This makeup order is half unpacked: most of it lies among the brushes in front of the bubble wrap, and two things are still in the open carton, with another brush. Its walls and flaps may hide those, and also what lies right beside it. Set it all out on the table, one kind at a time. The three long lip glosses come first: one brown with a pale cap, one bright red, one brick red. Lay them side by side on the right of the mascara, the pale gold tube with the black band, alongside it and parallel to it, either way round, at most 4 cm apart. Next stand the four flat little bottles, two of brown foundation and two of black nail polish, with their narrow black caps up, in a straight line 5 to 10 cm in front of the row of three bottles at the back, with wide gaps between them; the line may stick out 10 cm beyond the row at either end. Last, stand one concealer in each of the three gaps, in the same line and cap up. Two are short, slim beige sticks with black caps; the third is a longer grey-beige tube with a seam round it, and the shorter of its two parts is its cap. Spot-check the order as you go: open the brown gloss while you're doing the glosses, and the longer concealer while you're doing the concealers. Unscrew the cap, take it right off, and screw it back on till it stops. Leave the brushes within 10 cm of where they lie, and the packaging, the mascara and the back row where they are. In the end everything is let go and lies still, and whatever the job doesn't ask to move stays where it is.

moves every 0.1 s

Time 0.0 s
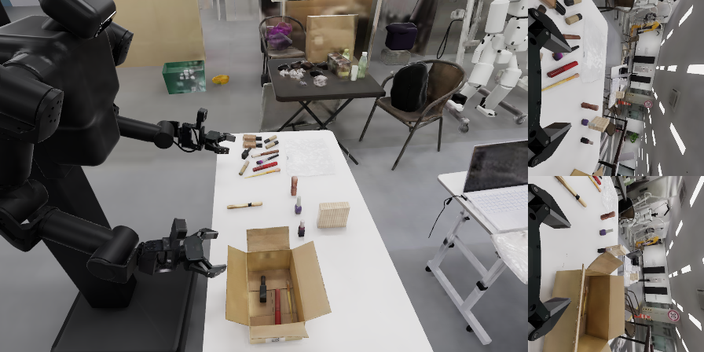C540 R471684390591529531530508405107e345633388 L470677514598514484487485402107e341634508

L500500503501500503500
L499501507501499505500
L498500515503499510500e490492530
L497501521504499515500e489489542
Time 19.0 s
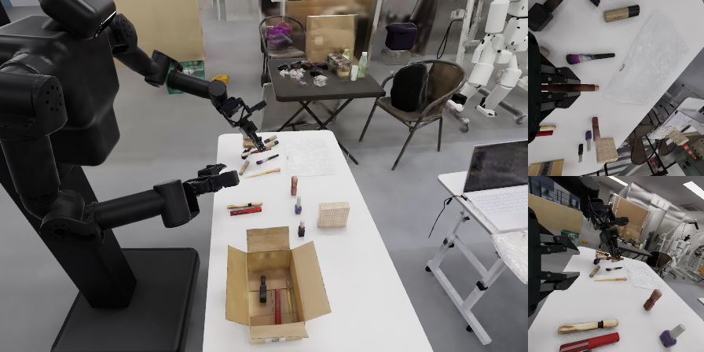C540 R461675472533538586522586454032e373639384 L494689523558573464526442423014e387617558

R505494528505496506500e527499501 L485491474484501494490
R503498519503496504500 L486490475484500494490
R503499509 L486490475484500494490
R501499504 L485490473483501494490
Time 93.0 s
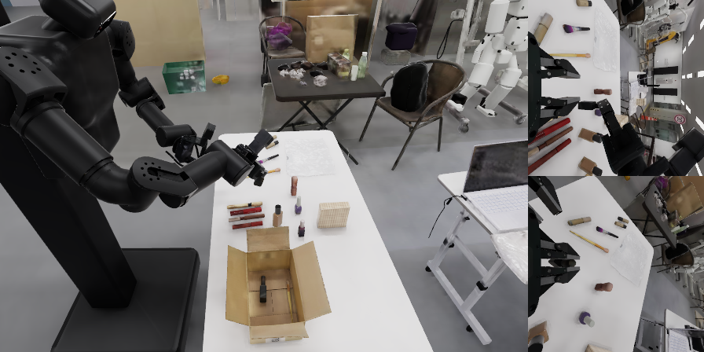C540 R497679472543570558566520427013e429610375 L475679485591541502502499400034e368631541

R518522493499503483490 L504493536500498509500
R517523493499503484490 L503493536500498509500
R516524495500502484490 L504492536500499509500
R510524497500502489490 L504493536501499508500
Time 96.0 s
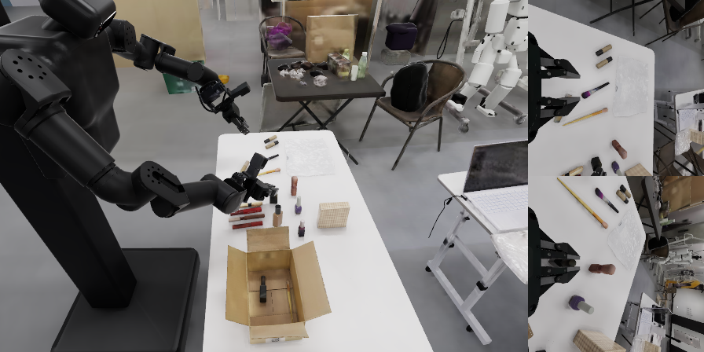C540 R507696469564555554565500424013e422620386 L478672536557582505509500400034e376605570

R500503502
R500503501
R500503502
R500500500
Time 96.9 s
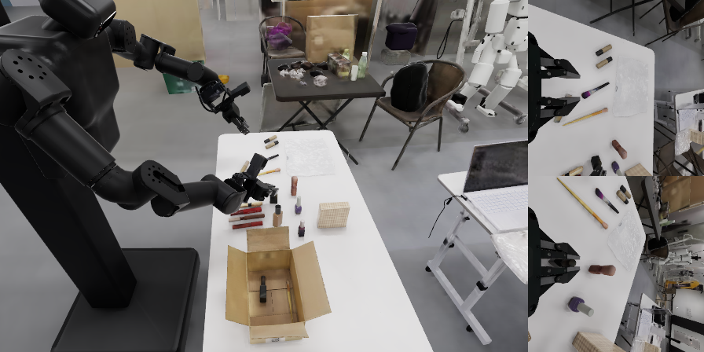C540 R507697469564554554565500424014e422620387 L478672536557582505509500400034e376605570

R501500499500500500513
R501500500500500500510
hold
hold
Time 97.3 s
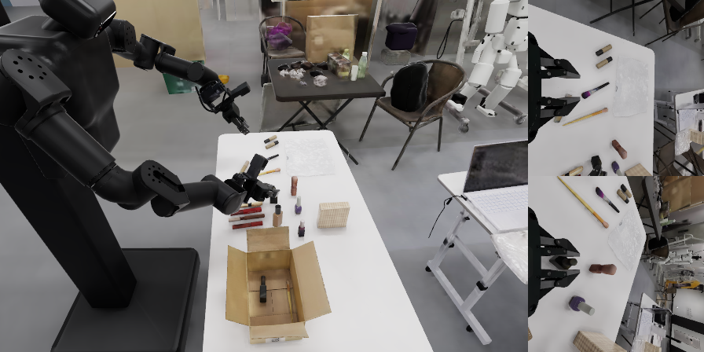C540 R507697469564555554565500424024e422620386 L478672536557582505509500400034e376605570

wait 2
R497494498
R494490495
R491483489500501500500
R489478486
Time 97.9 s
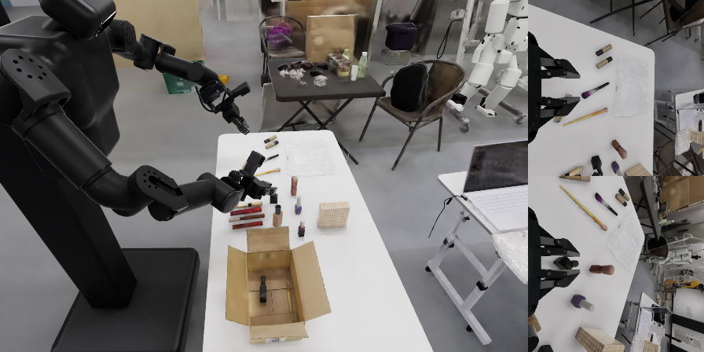C540 R503692467564555554564500423024e422619379 L478672536557582505509500400034e376605570

R491474481501506502500
R494473476501510503500
R496475475502513505500
R497479472503516507500
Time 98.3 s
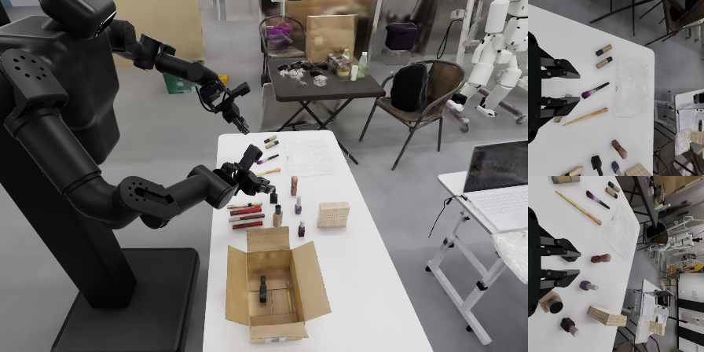C540 R502682457569558544550506414024e420616367 L478672536557582505509500400034e376605570

R498480471503517507505
R499480471503518507505
R499481471503518507500e486504488
R499482471503517507500e486505490
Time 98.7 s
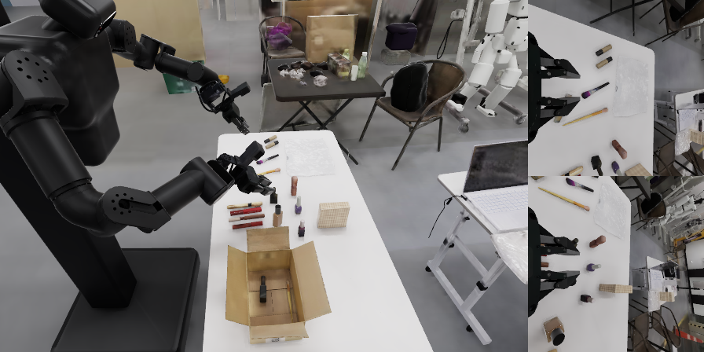C540 R502673445572564528525514404028e416616361 L478672536557582505509500400034e376605570

R498485471503518507500
R499485471503518507500
R499486471503518507500
R500487470503518507500
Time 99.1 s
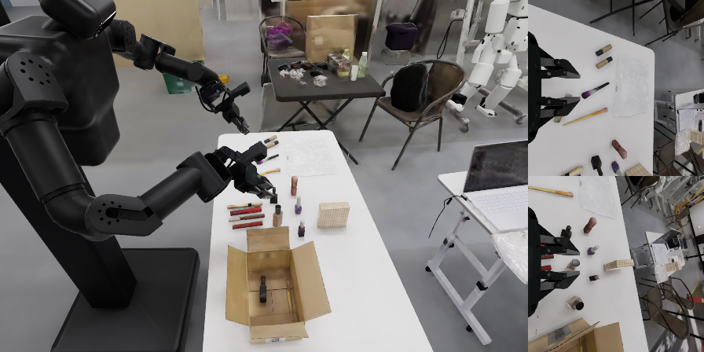C540 R501667433569571511497519402028e413617359 L478672536557582505509500400034e376605570

R499490471503518507500
R499491470502518507500
R498493471503518507500
R499493471503518507500
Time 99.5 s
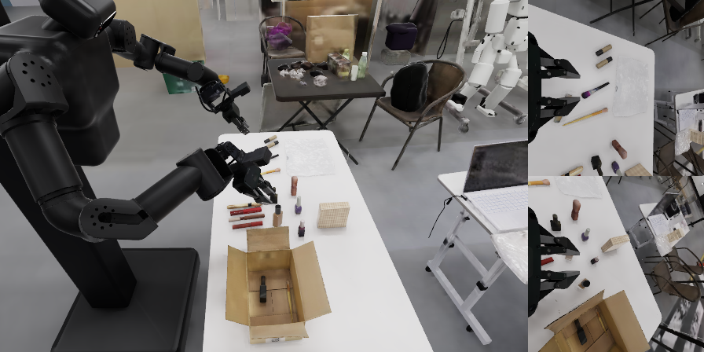C540 R501663421562578497469521407028e411618358 L478672536557582505509500400034e376605570

R499496471503518507500
R499497472503518507500
R498501472503518508500
R499502472502518507500
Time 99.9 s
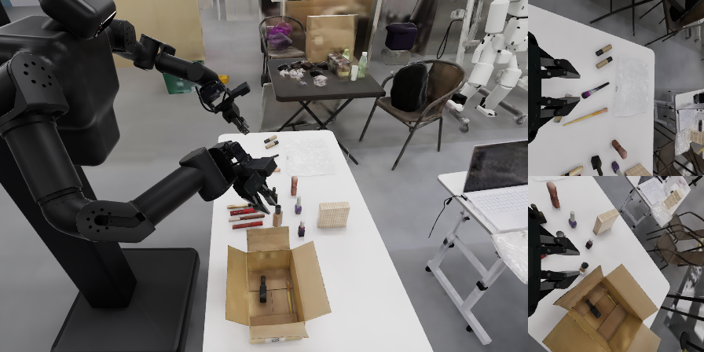C540 R501662409551585485443519420028e411618358 L478672536557582505509500400034e376605570

R499504471502518507500
R498506472503518508500
R498508471503519508500
R499509472503519507500
